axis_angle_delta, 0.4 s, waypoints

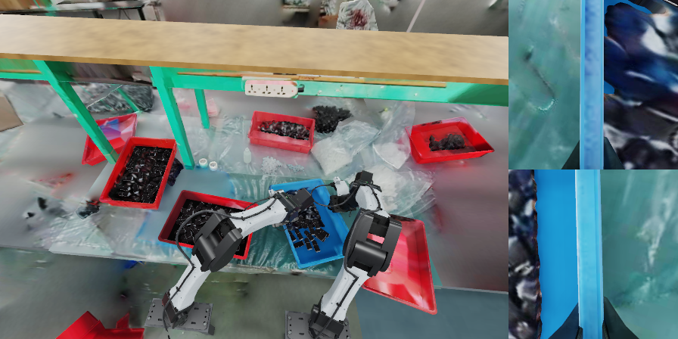R 429 -317 65, 31 29 -91, 26 -94 -21, 9. L 361 -100 68, 41 4 -91, 33 -94 11, 9. Camera -74 -15 887, 64 4 -77, 8 -100 1

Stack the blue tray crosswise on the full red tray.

right position: 0.5 0.4 3.4; rotation: 0.13 -0.99 -0.01 3.6; gripper: 0.0
left position: 0.5 0.0 2.8; rotation: -0.25 -0.96 -0.14 3.0; gripper: 0.0
